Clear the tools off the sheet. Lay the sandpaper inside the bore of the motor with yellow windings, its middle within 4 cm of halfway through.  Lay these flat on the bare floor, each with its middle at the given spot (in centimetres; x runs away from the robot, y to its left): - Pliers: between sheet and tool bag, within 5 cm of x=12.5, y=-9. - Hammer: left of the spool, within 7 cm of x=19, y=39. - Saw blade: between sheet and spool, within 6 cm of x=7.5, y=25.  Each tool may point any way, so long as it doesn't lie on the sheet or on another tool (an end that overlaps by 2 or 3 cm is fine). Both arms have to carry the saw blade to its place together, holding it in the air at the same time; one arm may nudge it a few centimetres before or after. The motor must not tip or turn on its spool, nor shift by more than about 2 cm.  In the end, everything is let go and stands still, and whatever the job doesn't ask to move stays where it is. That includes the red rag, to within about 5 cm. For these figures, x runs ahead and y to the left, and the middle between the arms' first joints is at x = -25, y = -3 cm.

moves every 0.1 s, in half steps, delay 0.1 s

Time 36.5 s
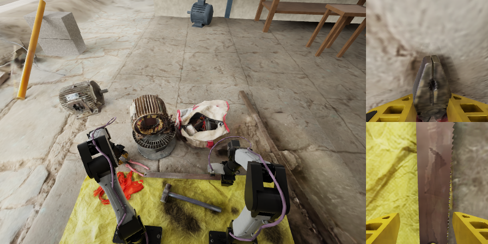C548 R553705333483598497504503600051 L416712362531595500549485586026

R505492516
R505496510
R504498506
R504500504
R504500504
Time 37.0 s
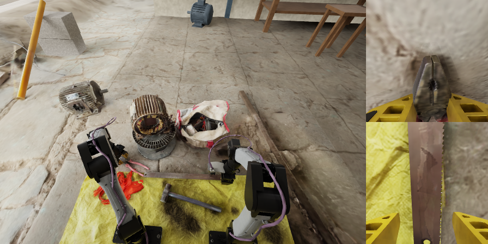C548 R553705334483599499504502600051 L416712362531595500549485586026

R502500504
R502500504
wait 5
R500506500
R500514500
R500522500
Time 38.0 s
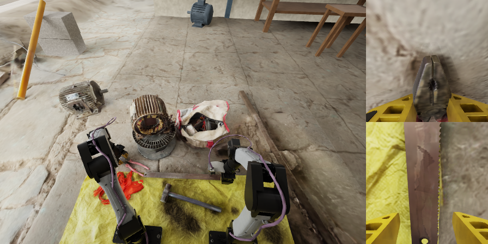C548 R553705335484599500504500600051 L416712362531595500549485586026

R498528496
R498526494
R497524488
R497518488
R497514486
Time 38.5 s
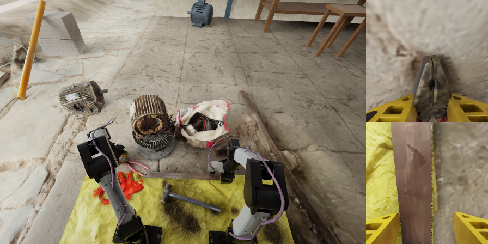C548 R553708336484599502504499600051 L416712362531595500549485586026

R497512486
R495524484
R495528484
R495524484
R495524484
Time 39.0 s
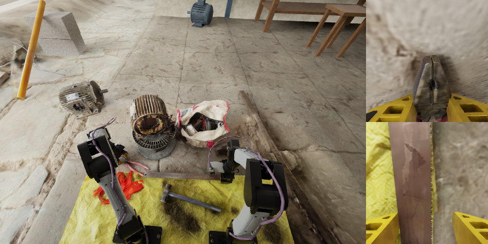C548 R554708337484599502505499600051 L416712362530595500549485586026

R495524484
R495524484
R495522484
R495522484
R495520484
R500500500500500500500
hold
R500498500
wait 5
R500498500496498500493
R500502500494498500493
R498506502494498500489
R498506504496498500493
R499506508500498500490
R499504512504498500493
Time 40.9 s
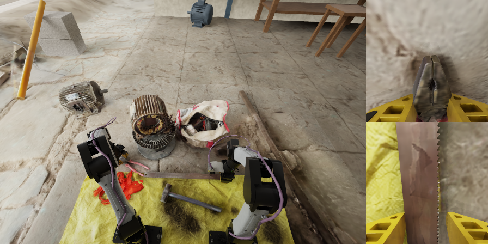C548 R553708335483599497505504600036 L416712362530595500549485586026

R499504514506498500486
R499504518506498500489
R499504520508498499492
R499504520508498499492
R499504518506498500492
R499504518506498500490
R499506516506498500490
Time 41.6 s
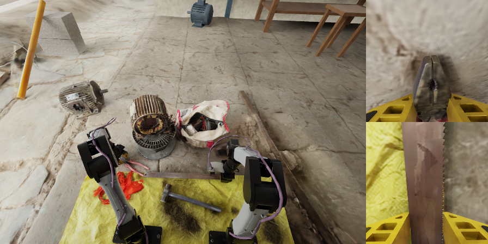C548 R553708335483599496505505600030 L416712362530595500549485586026

R499508516508498499490
R499510516508498499490
R500500500500500500490
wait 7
L481496511
L459490521
L462464507
L473438484
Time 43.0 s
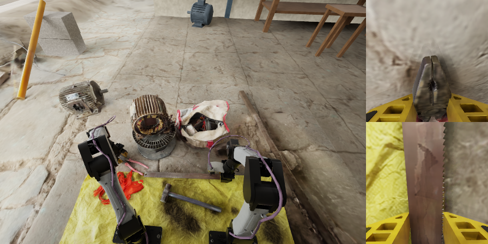C548 R553708335484599495505505600030 L414712365530595500550484585026

L491434460
L510424443
L522416434502496500490
L531416420
L522436438
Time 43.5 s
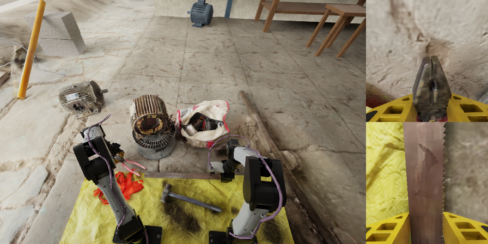C548 R553708335484599495505505600030 L413704359531595499549485586026

R500498498 L539458455502490498490
R500498494 L560478466500484498490
R499496492500502500490 L582484465500480496490
R499496492 L567480484504482498490
R499494490 L568478498510478497490
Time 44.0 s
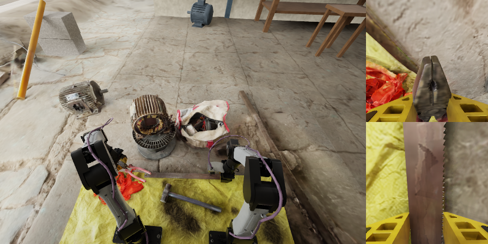C548 R553708335484599495505505600030 L425699347533594496545489589026

R499492488500504498490 L570482499510474497490
R499492486 L584488490508472495490
R499492486 L572486495508476495490
R499492486 L570486499510474493490
R499492486 L572488501510472493490
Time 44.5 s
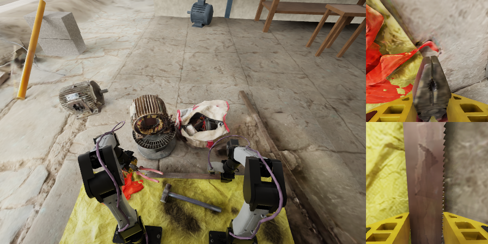C548 R553708335484599496505505600030 L438698344533594499535488593026

R499492486 L584490494508470493490
R499492486 L572488499508476493490
R499492486 L573488505509474491490
R499492488 L575490511509474491490
R501492488 L589492508509472491490
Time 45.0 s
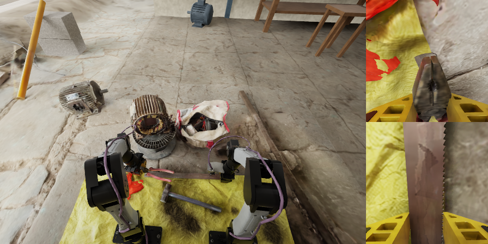C548 R553708335484599498506503600030 L452698341534594502525489596026

R501494488 L577490511509478491490
R499496488 L575490519511476489490
R499496488 L576492529511476491490
R499498490 L588496530511478491490
R500498494 L574492527511482491490
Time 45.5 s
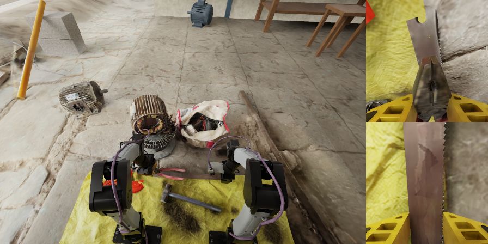C548 R554707334485599497507504600030 L466699341534594503519490598026

L570492535511482491490
L571494543511482491490
L582496553511484491490
L571496549511488491490
L568496560514488493490
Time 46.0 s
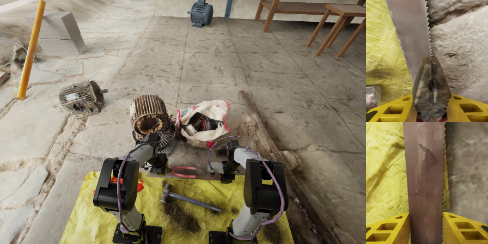C548 R554707333485599496508505600030 L483701343535594503515491598026

L571492569516488493490
L581494577516488495490
L571492567516492493490
L568492566516490493490
L571494567514490493490
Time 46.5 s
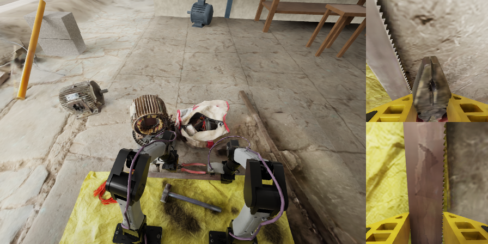C548 R554707333485599496507505600030 L495703349535594504513491599026

L581496573514492493490
L587504574515494491490
L585510575515492491490
L560506564515492491490
L542512553515492491490
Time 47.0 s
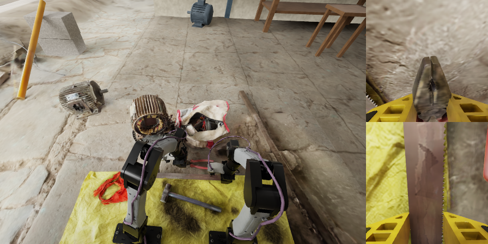C548 R553707333485599496506505600030 L508708357533594504513491599026

L527516544515492491490
L521518539515494491490
L520516537515496491490
L518510533513496491490
L516506529514496493490
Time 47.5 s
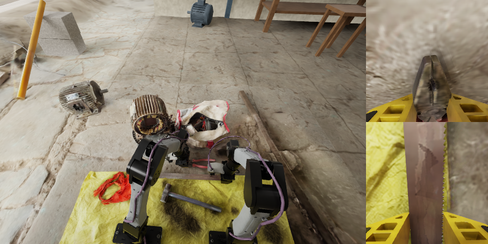C548 R553707333485599496506505600030 L509712359534594505511491599026

L514502525512496493514
L514502525512496493511
L512502523512496493508
L509504517508496495500
L507506514508496495500
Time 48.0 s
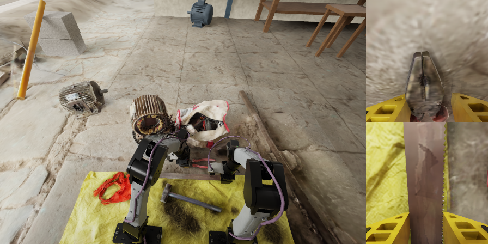C548 R553707333485599496506505600030 L510711361536593508510488599037

L507506512508498497500
L505490510506500498507
L503476508504500500507
L489460483502500504500
L477444459500498506500
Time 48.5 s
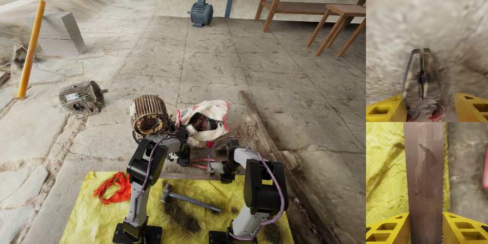C548 R553707333485599496506505600030 L511711362537592510509486599043

L475438454501498508500
L449444451497496514500
L427460455493496522500
L402474448488494529500
L413482456488496527500
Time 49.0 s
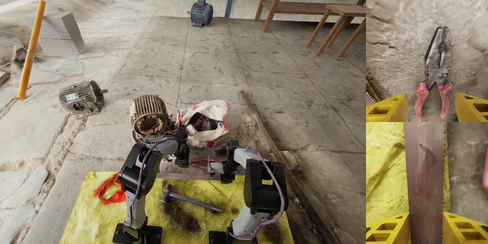C548 R553707333485599496506505600030 L506702355534594511508486599043

R500494502500500498490 L407478456490496527500
R500486502 L407476452490498529500
R500480502500500494490 L394472445488498531500
R500480504502500494490 L413474454490500527500
R502476506503500492490 L410488450490500527500
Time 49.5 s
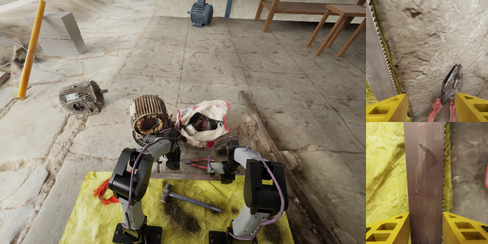C548 R553706333485599495507506600030 L492699351521597508505491599043

R502476506503500492490 L412500444488500527500
R503476508503500492490 L410504442488500527500
R503478508503500492490 L418500449490500525500
R503482508504500494490 L439494462493502520500
R503486508 L448496465493502518500
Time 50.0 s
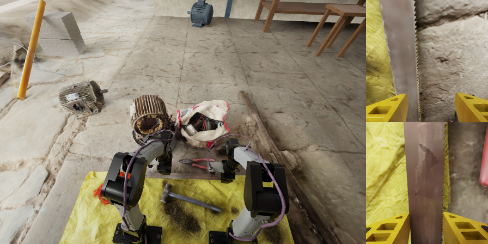C548 R553703332488599495507506600030 L480701344511599504503496600043

R503488508 L452498467493502516500
R503490508 L452500465493502516500
R503490510 L456498467495502514500
R503490510 L460494471495502512500
R501492510 L462494474497502512500
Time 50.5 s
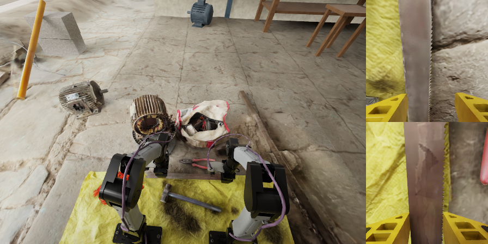C548 R554703333489599495507506600030 L476703341506600502503498600043

R500494506 L462494476497502512500
L462496474495502512500
L469492480497502510500
L473490482499502510500
L477490483499502508500
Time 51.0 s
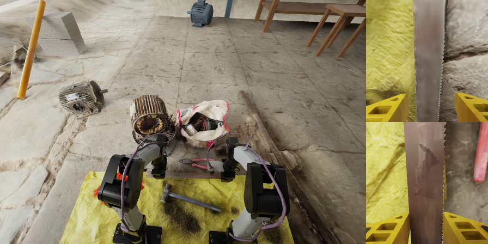C548 R553702333489599496507504600030 L473704340504600501502499600043

L479488483499502508500
L479488485499502508500
L479488485499502508500
L483490485496502506500
L487496485494502504500
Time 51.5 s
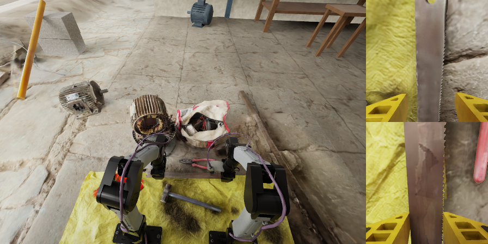C548 R553702333489599496507504600030 L471702340502600502503498600043

L491500487494502504500
L495502492
L500500496
hold
hold
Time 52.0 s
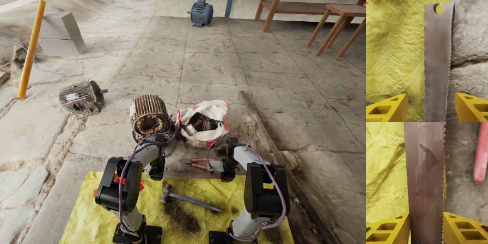C548 R553702333489599496507504600030 L470702338500600500504500600043

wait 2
L503510510502502498500
L501518518500506498500
L503526518500506498500
L503532516
L503528516
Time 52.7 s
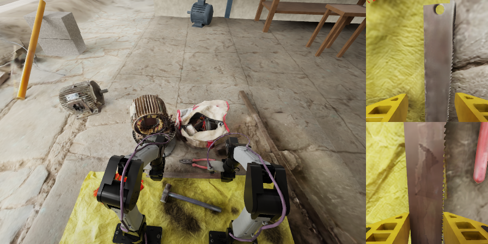C548 R553702333489599496507504600030 L470705338499600498506502600043

L503528514
L503526510
L503528508
L503528508
L503528508
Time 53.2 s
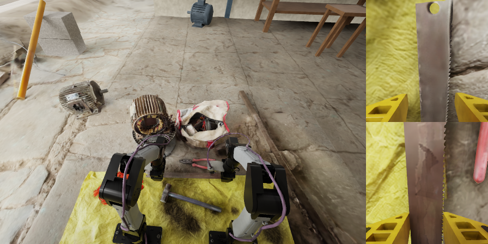C548 R553702333489599496507504600030 L470708339500600499507501600043

L503522508
L503516508
L503512508
L502512506
L502512504
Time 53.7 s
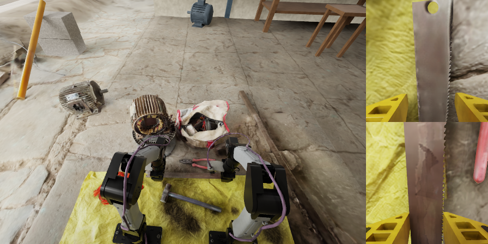C548 R553702333489599496507504600030 L470709340500600500507500600043

L502510504500500498489
L502506502500500498489
L502502502502500498494
hold
hold
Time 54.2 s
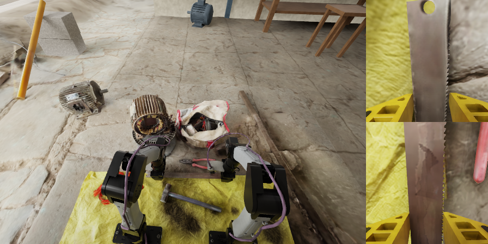C548 R553702333489599496507504600030 L470710340500600500507500600033

hold
L500498500500500500490
L500498500500500500490
L500498500500500500493
L500498500500500500493
